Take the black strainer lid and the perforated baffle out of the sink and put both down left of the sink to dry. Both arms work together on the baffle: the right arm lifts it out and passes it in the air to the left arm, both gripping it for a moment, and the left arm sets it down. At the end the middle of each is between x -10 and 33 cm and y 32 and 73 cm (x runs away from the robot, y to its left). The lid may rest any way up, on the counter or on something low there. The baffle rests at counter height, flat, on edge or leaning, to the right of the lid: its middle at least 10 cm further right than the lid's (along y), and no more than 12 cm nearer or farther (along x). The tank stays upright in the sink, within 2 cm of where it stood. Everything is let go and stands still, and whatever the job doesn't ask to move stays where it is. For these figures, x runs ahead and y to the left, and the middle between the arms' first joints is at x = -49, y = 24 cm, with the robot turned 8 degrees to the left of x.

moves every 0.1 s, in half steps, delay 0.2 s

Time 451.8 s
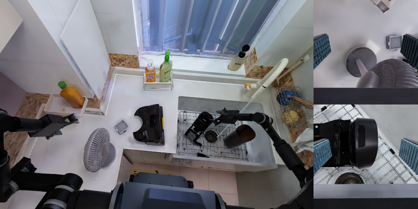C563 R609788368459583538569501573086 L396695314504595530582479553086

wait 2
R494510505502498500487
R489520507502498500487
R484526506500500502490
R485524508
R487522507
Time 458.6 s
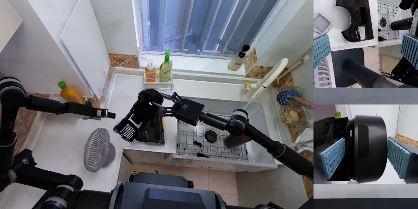C563 R501670340415521549551508586055 L452676319560578515580442482086

L552460499502514484500
L520486500501504494500
L504498500
hold
hold
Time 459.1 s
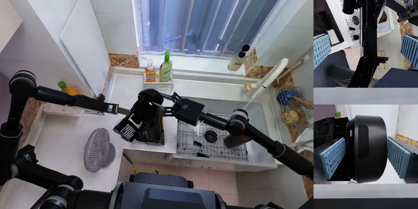C563 R501670340415521549551508586055 L468664319575566507564430468086

hold
L527522507
L576562515
L585572510
L544538500
L508508499
hold
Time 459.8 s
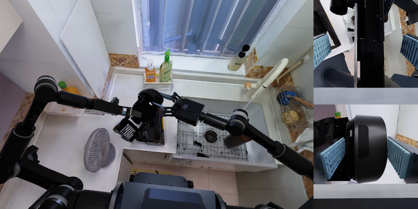C563 R501670340415521549551508586055 L481674320575566507564430468086

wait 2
L500500500500500502460
L500500500500500502460
L500500500500500500460
L500500500500500500460
L500500500500500500461
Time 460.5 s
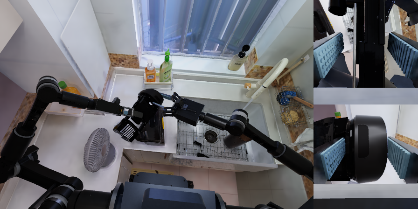C563 R501670340415521549551508586055 L481674320575566507564430468049

L500500500500500500465
L500500500500500500465
L500500500500500500465
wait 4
R500500500500502500521
R500500500500500500521
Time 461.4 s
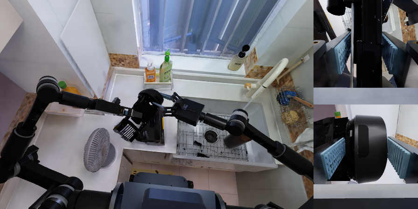C563 R501670340415521549551508586055 L481674320575566507564430468036

R500500500502500498520
R500500500500500500509
R500500500
hold
hold
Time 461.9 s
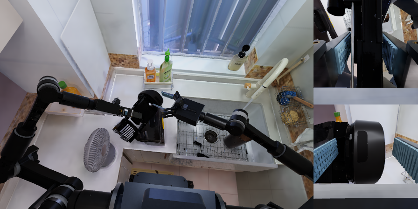C563 R501670340415520549551508585073 L481675320574566507565431468036

R508498495
R515494490
R517492492
R515492492
R513494493
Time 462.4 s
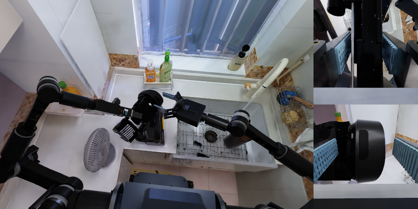C563 R503669339415520549551509585073 L481675320575566507565431468036

R512494495
R512494495
R510496495
R508496495
R508496495
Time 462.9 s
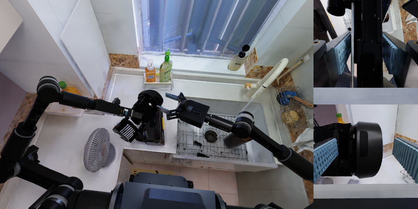C563 R506668337415520549551509585073 L481675320575566507565431468035

R508496495
R504498498
R506488501500500498467
R508476503500502500467
R506476501500502500476
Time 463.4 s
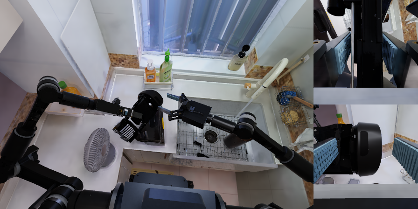C563 R508667336415521549551509585069 L481675320575566507565431468035

R502490500
R500498500502500500508
hold
hold
hold
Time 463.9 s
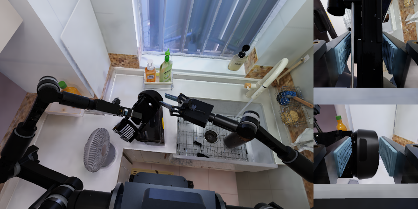C563 R509664336416521550552509585039 L481675320575566507565431468035

hold
L499506510500500502490
L495518535503496506490
L491538567505490510490
L484556598508484515490
L476572623510482521490
L468588640511480525490
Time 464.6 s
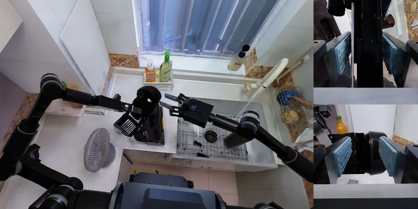C563 R508664336416521550552508585039 L479680331571570513570435470035

L461600649513480527490
L453608651515482531490
L445614650516482535490
L440618643516484537490
L439616631516488537490
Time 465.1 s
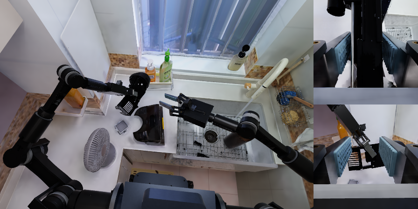C563 R508664336416521550552508585039 L468705369547582533588458477035

L441608616516490537490
L444600602514492535490
L450588585513496533490
L459574568511498529490
L469558551508498523490
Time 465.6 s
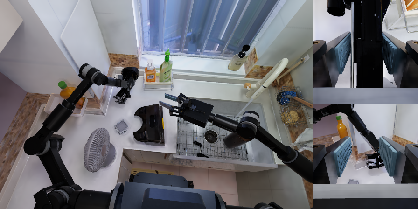C563 R508664336416521550552508585039 L452734401515586549598492483035

L478542536506500518490
L488524519505500512490
L495510507
hold
hold
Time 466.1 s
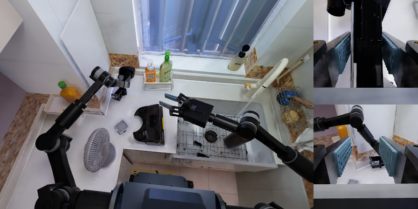C563 R508664336416521550552508585039 L445745411500584554598510483035

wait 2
R505514508498500498500
R517554524495500488500
R534610543491500475500
R556666555486500463500
R578716555481498454500
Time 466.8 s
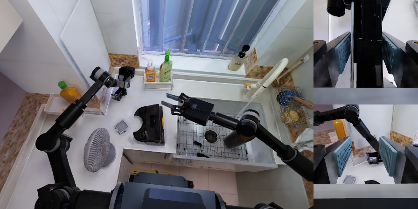C563 R512671340417527550553507585039 L445745411500584554598511483035

R602756538475496446500
R626784512468492443500
R649798479462488440500
R667796437454484440500
R675776398448480443500
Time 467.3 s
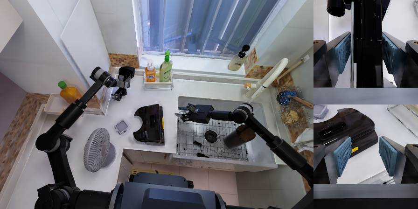C563 R539735349439571535550500587039 L445745411500584554598510483035

R674742370446480447500
R666698353447480453500
R650652348450480463500
R623610363457484470500
R590572393468490479500
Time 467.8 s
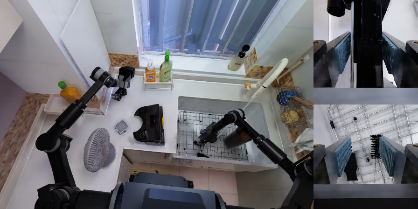C563 R584797319479597486537521591039 L445745411500584554598510483035

R552538435481494488500
R520512476491498495500
R504502496
hold
hold
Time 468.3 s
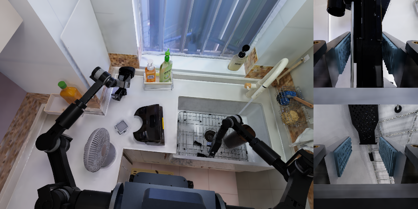C563 R600811300494594466535534587039 L445745411500584554598510483035

hold
R507508493500500500462 L500508500
R515514488500498500462 L500514500
R519516486500498500473 L500518500
R521516486500500500493 L500518500
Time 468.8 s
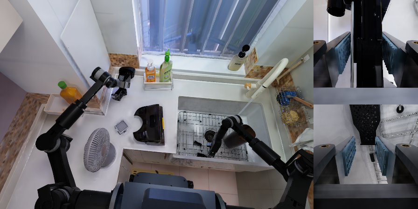C563 R600812299494594465534535588018 L445746411500584554598511483035

R521516486 L498518500500500498490
R521516488 L498516500
R521518488 L498516498
R519516486 L498516500
R509520487 L500514500
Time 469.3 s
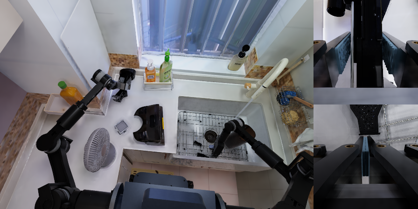C563 R606816295494594465533535588000 L446751411501584554598510483035

R501526490 L500510500
R499528490 L500508500
R499528490 L500506500
R497516494
R488504501 L500502500502500500531
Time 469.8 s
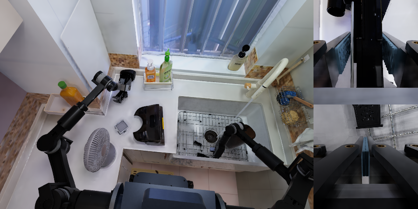C563 R608822293494594465534534588000 L445754411501584554598510483035

R479498508 L500500500502500500531
R473496509 L500500500500500500530
R471498509 L500500500500500500513
R482498506
R482498504
